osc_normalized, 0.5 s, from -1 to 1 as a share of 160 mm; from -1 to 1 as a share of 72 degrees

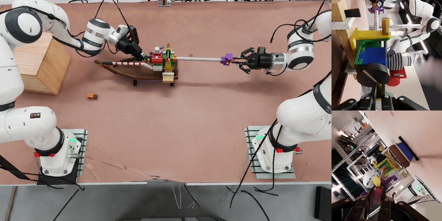R 390 -355 167, 9 99 -5, -69 3 -73, 17. L 407 98 172, -63 -78 4, 2 4 100, 12. Camera -225 8 1027, 37 -1 -93, -2 -100 0

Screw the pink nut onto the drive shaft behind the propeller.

[-0.001, 0.002, 0.000, 0.000, 0.000, 0.000, 0.99, -0.002, 0.001, 0.003, -0.002, 0.001, -0.002, 0.10]
